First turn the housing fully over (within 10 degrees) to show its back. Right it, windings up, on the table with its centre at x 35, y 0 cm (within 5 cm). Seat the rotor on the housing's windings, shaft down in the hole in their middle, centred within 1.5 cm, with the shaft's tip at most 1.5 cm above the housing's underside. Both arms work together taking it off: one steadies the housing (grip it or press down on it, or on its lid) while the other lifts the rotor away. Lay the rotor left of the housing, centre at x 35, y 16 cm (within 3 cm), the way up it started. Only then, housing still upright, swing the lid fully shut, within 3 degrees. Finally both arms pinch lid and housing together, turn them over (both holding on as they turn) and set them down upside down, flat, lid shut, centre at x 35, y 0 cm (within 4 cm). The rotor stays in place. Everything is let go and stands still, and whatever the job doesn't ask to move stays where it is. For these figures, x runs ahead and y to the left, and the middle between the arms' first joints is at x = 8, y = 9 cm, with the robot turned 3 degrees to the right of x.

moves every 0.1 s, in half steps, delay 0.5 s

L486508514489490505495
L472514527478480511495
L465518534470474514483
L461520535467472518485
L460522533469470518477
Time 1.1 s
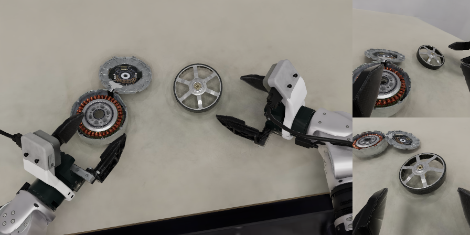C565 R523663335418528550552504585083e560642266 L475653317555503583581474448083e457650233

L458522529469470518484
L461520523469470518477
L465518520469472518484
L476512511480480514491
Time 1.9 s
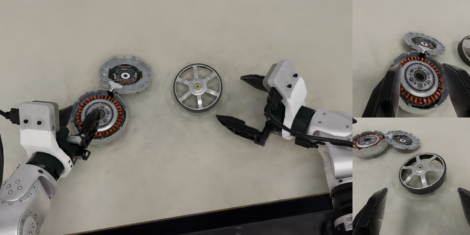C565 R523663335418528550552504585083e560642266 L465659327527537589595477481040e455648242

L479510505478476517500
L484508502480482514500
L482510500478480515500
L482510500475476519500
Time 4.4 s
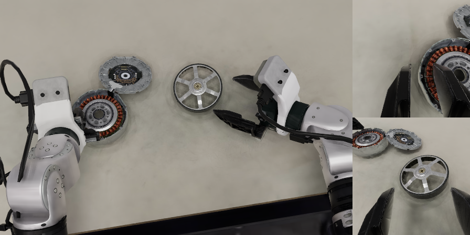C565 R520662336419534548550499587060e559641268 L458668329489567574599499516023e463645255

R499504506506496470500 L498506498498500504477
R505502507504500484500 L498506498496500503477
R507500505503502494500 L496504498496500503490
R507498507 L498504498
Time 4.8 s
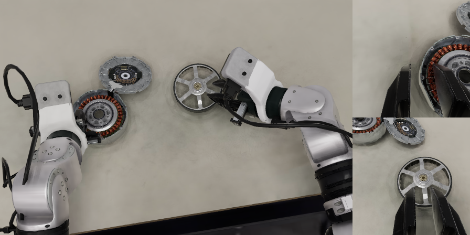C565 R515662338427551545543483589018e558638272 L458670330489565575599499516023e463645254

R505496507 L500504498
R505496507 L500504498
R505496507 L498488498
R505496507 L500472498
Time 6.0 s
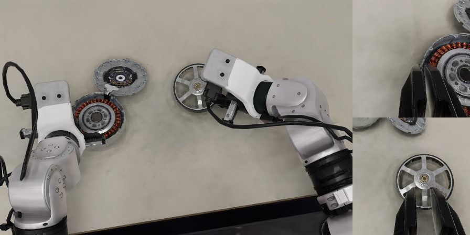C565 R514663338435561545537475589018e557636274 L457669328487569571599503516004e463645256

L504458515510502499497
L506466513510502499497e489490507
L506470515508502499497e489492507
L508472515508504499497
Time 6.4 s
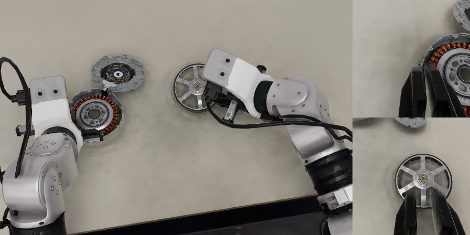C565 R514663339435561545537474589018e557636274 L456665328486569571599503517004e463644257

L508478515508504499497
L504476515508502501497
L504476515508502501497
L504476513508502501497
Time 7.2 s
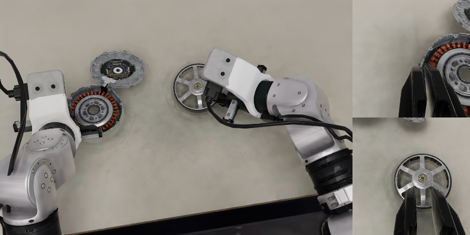C565 R514663339435561545538474589018e557636274 L457663328487569571599502517004e462642258

L504478513508502499497
L504478513508502499497
L504476515508502501497
L502478512508502501497
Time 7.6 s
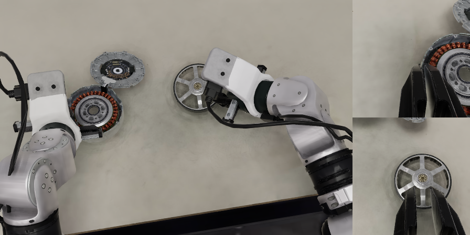C565 R514663339435561545538474589018e557636274 L457663328486569571599502517004e461642258

R503514506 L501460526508508515497
R505528511 L497442540508516529497
R505534511 L494432548509520539497
R501528508 L494436546507522541497
R499518506 L494440544509520543497
R498514504 L497440542509520543497
R496508499 L495442540513518544497
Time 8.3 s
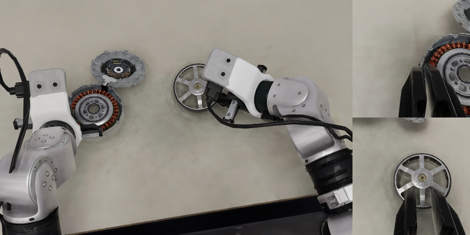C565 R515664339435561545538474589018e556636274 L457661329486568572599506514004e461641259

R494504499 L493440537513516544497
R494500499500498500482 L493440535515516544497
R494502499500498500482 L492438533516516546497
R494500499500498500494 L490440531518514547497
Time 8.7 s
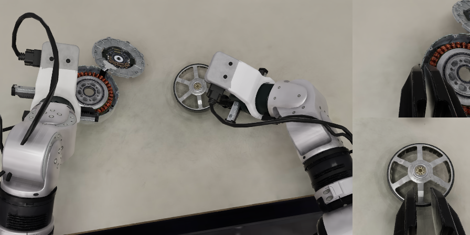C565 R516668341436561546538474589018e555635275 L456653335481564574596529500004e456633264

R494500499500498500494 L490438529520514547497
R494496497500498500494 L495438528521514545497
R494490497 L493436525522512547497
R492478499 L497436524524512547497
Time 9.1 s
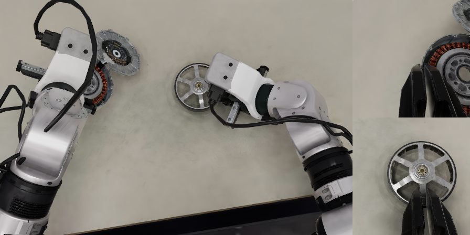C565 R516669341436561546538474589007e555635275 L455648339475557578585552489004e453628266

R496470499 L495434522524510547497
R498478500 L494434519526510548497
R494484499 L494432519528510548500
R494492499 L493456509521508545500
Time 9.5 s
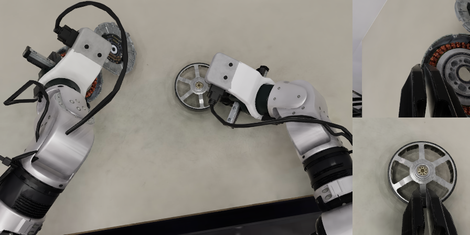C565 R516669341435561546538474589007e555635275 L454645342470547583567573484004e451624267

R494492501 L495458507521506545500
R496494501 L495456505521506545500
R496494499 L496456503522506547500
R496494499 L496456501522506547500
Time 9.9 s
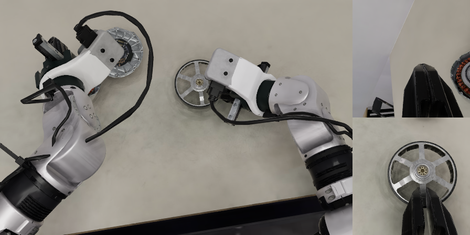C565 R516666341436562545538474589007e555635275 L454639345467529590543589487000e450622267

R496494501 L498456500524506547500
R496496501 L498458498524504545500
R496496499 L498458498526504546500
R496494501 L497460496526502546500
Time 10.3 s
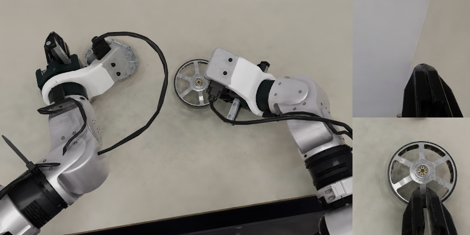C565 R516666341436562545538474589007e555635275 L454636346468514594518598491000e449622266

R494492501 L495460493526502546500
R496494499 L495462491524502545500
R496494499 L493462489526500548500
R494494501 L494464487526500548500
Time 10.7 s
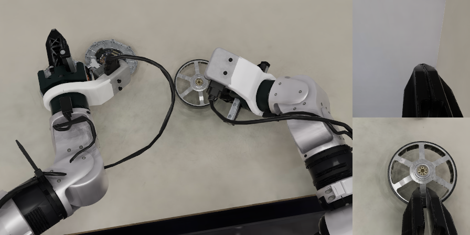C565 R516666341436562545538474589007e555635275 L455633345472497596492600501000e448622265

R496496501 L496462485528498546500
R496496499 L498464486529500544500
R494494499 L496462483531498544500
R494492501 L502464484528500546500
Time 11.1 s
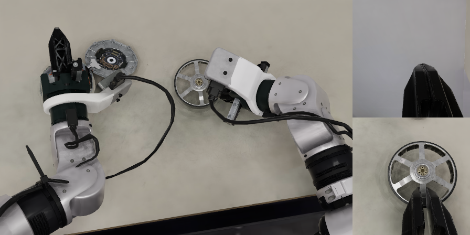C565 R516666341436562545538474589007e555635275 L456630344480480596467594513000e447622265

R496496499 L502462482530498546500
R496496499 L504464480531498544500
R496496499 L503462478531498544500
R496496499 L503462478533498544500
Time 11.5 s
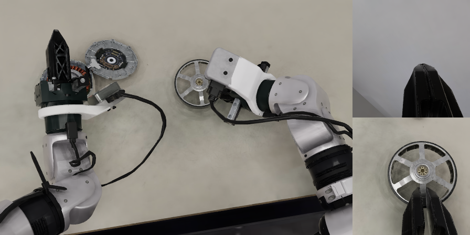C565 R516666341436562545538474589007e555635275 L456626341489464593445580524000e447623264

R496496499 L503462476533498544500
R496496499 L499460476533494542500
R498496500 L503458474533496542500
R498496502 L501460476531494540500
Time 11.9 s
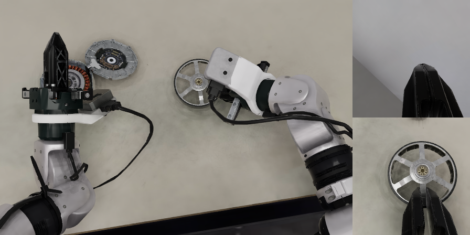C565 R516665341436562545537474589007e555635275 L458623338501450587428560535000e448625264

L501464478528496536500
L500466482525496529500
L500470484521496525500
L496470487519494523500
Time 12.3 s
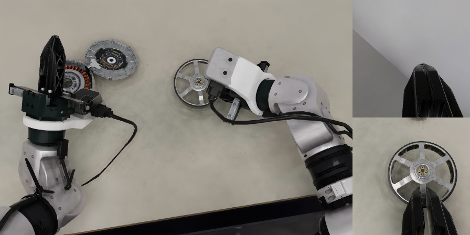C565 R516665341436562545537474589007e555635275 L459618334514439578417535543000e448626264

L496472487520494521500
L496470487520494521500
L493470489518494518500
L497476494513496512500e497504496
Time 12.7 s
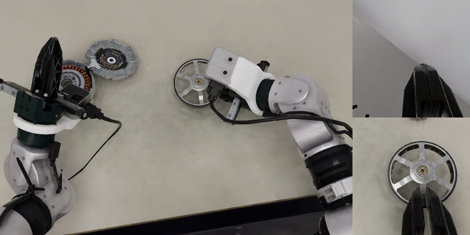C565 R516665341436562545537474589007e555635275 L460614331526433570412514546000e448626263

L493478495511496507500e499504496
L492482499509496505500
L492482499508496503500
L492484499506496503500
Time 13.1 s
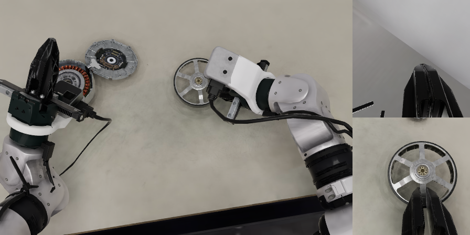C565 R516665341436562545537473589007e555635275 L461612329532431565411502546000e448626263

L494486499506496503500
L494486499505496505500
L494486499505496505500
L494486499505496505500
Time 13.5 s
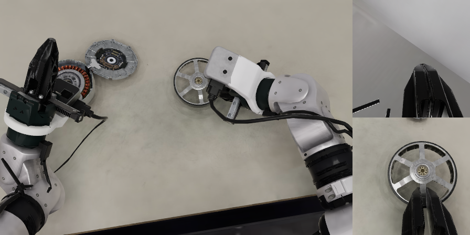C565 R516665341436562545537473589007e555635275 L461611328534430563411498546000e448627263

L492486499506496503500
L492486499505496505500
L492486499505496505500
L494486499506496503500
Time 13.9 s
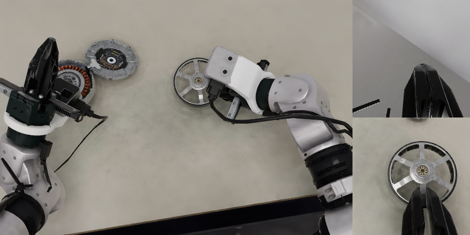C565 R516665341436562545537473589007e555635275 L461610328534430562411498546000e448627263

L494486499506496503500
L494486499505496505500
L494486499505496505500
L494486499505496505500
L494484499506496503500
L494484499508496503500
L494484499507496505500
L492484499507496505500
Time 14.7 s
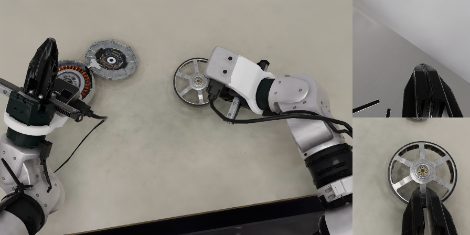C565 R516665341435561545537474589007e555635275 L461611328534430563411498546000e448627263

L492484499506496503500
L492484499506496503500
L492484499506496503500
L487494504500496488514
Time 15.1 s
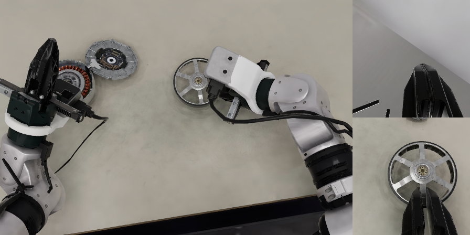C565 R516665341435561545537474589007e555635275 L461611328534430563411498546000e448627263

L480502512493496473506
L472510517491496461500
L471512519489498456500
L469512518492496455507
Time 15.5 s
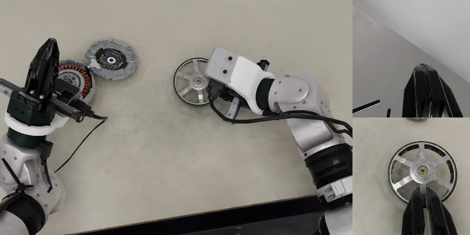C565 R516665341435561545537474589007e555635275 L461611328534430563411497546000e448627263

L469512518491496457507
L469514518491496457507
L469514518491496457500
L471516521492496455506
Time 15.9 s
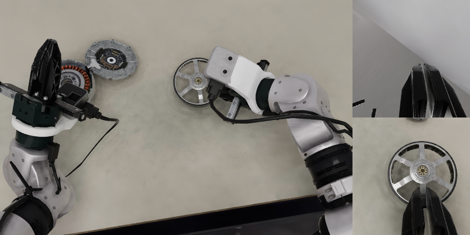C565 R516665341435561545537474589007e555635275 L459614330523430567412515546003e449629262

L471516521492496455505
L471518519492496455506
L471518519492496455500
L473518519492494455505
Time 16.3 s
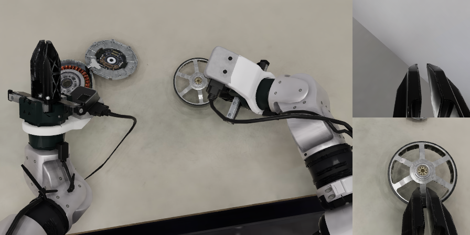C565 R516665341435561545537474589007e555635275 L455619333504432573420542543011e452632262

L474516517492494455500
L476518517492494455500
L476518515494494455500
L478518515494494455500
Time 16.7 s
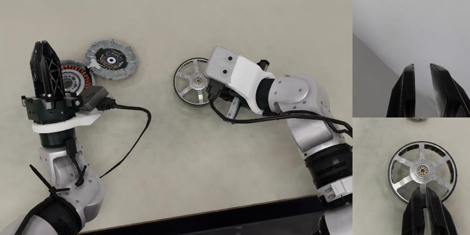C565 R516665341435561545537474589007e555635275 L452625336485440578435565538018e454634263

L476516515494494455500
L478516515494496453500
L480516516494496453500
L484514514496494453500
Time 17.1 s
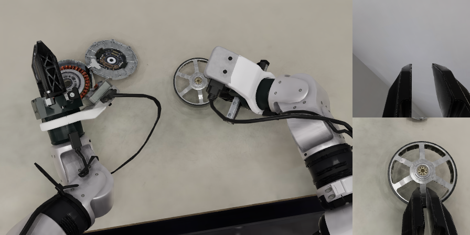C565 R516665341435561545537474589007e555635275 L449631339468452582455583531022e456634263

L484514514496494453500
L482512514496494453500
L484510514498496453500
L488510515498496453500
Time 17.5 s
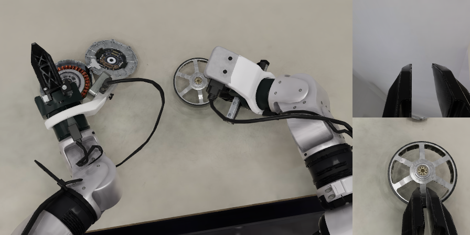C565 R516665341435561545537474589007e555635275 L446637341455468583479595525022e458635264

L488510515498496453500
L488508513498496453500
L488508513498496453500
L490508513498496453500
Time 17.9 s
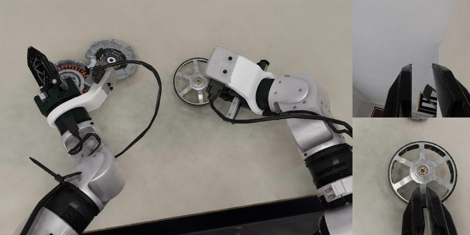C565 R516665341435561545537474589007e555635275 L444643343446487583506598519022e458635264

L490510513498496451500e505496505
L491510511498496451500e503496504
L489508509498496453500
L485510506498496455500
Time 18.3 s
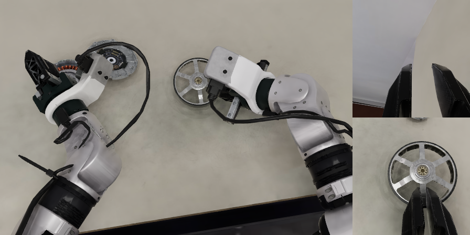C565 R516665341435561545537474589007e555635275 L443648344443506582532593515022e459634265

L489510509498496453500
L489508509498496453500
L489508507498496453500
L489508505498496453500
